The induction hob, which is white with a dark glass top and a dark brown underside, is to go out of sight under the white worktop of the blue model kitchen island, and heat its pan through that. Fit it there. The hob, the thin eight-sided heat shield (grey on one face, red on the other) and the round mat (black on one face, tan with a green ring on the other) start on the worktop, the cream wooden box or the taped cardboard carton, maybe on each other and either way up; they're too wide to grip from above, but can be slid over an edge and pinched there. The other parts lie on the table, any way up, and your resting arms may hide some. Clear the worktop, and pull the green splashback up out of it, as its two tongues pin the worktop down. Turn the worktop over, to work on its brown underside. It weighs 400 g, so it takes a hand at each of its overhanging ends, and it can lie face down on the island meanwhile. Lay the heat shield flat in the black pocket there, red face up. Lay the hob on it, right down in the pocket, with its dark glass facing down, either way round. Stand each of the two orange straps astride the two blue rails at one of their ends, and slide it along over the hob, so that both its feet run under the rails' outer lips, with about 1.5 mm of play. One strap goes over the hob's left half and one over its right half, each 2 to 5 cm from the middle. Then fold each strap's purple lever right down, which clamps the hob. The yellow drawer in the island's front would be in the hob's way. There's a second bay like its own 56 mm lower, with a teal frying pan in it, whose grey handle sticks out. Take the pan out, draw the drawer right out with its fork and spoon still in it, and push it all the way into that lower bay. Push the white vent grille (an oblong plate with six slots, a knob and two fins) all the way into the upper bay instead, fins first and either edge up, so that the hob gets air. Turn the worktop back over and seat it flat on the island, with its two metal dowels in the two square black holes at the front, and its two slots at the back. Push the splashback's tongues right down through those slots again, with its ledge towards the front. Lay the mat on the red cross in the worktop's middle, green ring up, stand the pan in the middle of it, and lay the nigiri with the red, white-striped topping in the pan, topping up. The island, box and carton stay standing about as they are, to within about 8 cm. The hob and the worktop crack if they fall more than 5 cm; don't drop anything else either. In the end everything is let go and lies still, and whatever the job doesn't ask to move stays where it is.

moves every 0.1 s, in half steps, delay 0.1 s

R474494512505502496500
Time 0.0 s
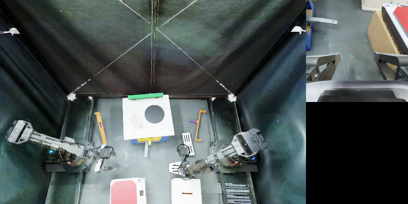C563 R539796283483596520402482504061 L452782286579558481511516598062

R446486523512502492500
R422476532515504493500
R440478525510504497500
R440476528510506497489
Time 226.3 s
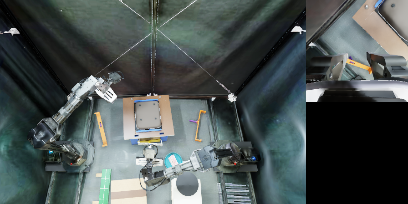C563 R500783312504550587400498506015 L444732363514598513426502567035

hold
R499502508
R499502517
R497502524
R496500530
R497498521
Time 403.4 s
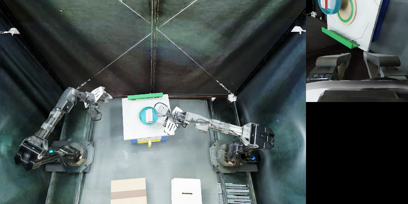C563 R520752338456587524453500412019 L443732368560578519574437524024

R479498539501510504490
R483496533501508504490
R490500522501506504490
R495502515501506504490
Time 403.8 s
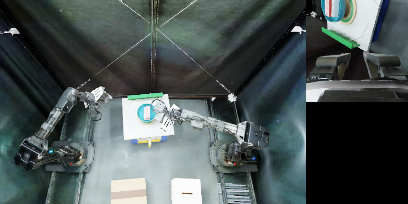C563 R517754342457587525450500414019 L443732368560578519574437524024

R496502511501504504490
R499508508
R501510507
R504512507
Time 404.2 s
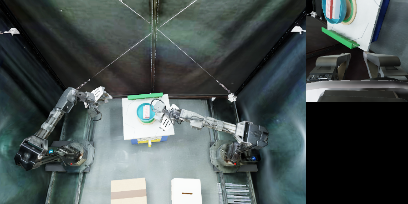C563 R515755343456586526449500414019 L443732368560578519574437524024

R504512507
R504508507
R504504507
R504502507
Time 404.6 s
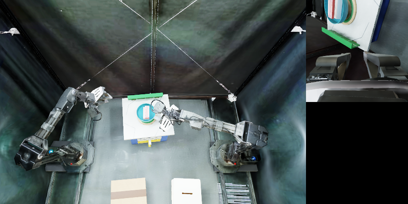C563 R515757343456586526449500414019 L443732368560578519574437524024

R504500507
R504500507
R504500507
R504500507
R504500507
R504500507
R505500506
R505500506
R504498507
R504498507
R504498507
R504498507
R504498507
R504500505
R504500505
hold
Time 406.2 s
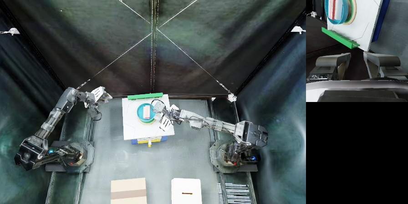C563 R516757344456586526448500414019 L443732368560578519574437524024

R501496502
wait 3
R500496500
R500496500
R502506499
R503516497
R503520497500498503490
R502514499
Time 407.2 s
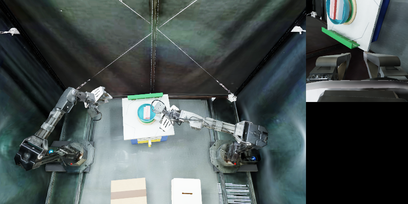C563 R516759344456586526448499415019 L443732368560578519574437524024

R500510500
R501508502
R502510499
R500510497501496502490
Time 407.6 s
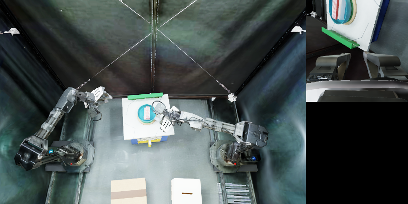C563 R516762344455586526448499415019 L443732368560578519574437524024

R500512497
R502510499
R502504499
hold
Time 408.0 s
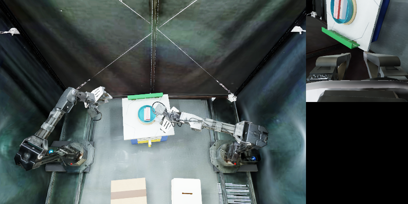C563 R517764344455585526449499414019 L443732368560578519574437524024

hold
hold
hold
hold
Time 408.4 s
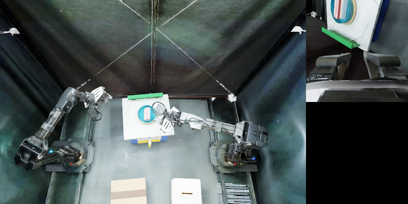C563 R517764344455585526449499414019 L443732368560578519574437524024

R500498500500500500509
hold
R499498498500500500515
R499498498500500500514
